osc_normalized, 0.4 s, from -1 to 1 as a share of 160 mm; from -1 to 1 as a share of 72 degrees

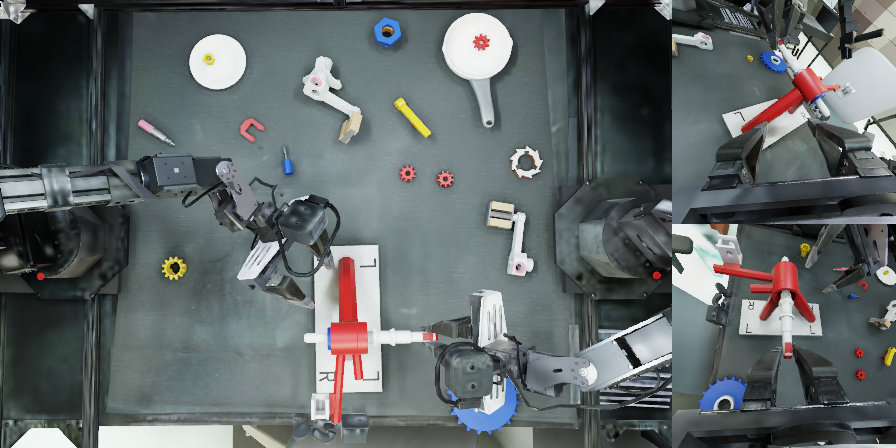R -143 -130 144, 6 71 -70, 99 3 12, 14. L -69 31 126, -66 -60 -45, -74 45 50, 61. Camera -21 -3 832, 6 1 -100, 0 -100 -1

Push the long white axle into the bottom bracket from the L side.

[0.003, 0.062, -0.001, 0.000, 0.000, 0.000, 1.00, 0.000, 0.000, 0.000, 0.000, 0.000, 0.000, -1.00]
